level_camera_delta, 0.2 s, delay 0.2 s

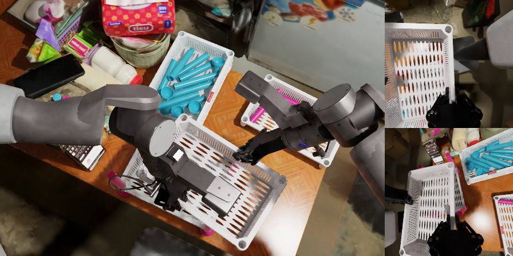R 102 756 214, -55 84 -1, 55 37 75, 13. L -25 752 110, 17 93 -32, -57 -17 -80, 15. Camera 1018, 0 94 34, 100 0 0

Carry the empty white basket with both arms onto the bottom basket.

R478502511499495501487 L482502506500495501485
